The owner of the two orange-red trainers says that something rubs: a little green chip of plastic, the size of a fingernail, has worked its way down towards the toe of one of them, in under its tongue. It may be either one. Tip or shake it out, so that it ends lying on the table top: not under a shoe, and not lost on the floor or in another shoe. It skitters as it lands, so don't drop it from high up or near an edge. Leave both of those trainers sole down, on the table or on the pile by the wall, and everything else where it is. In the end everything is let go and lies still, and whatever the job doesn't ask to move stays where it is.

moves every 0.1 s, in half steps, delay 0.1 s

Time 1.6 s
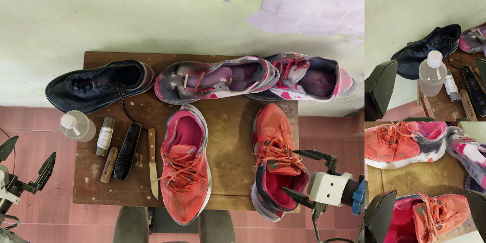C580 R555671255428561533521474594071e574651197 L430666267538529588592493462082e440675202

R488508499507460482500
R492512495505460480500
R490510495505460482500
R492508495507458482495
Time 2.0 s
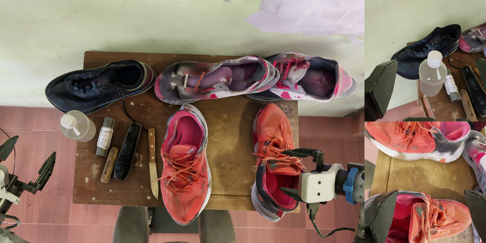C580 R554673254430569518497471596071e577648202 L430666267538529588592493462082e440675202

R492506495507458482495
R493506492507458483500
R495506492507458485500
R497508490507458485500
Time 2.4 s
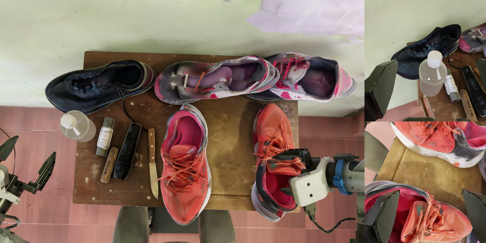C580 R552675253436576502469471591066e579643207 L430666267538529588592493462082e440675202

R497508490507458485500
R499508488507458485495
R501510488507458485495
R503512488505458486500
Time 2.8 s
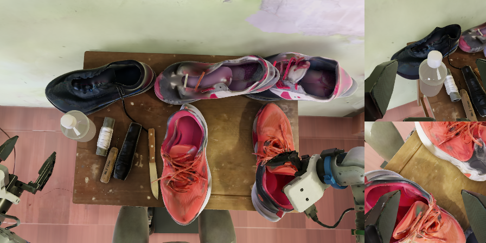C580 R551677251444582489444472578063e579639212 L430666267538529588592493462082e440675202

R505512488505458486500
R505514488505458486500
R505516488503458486500
R505514490503458486495
